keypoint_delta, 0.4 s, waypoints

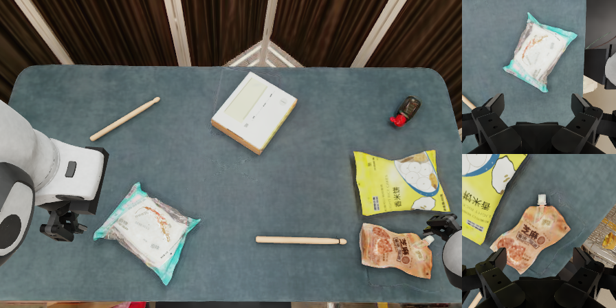R 471 708 59, -1 100 2, 56 2 -83, 85. L -256 559 129, 0 100 -2, -6 -2 -100, 85. Camera 858, 1 93 37, 100 -1 0

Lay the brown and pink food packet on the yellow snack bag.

R503504501501503496504499497
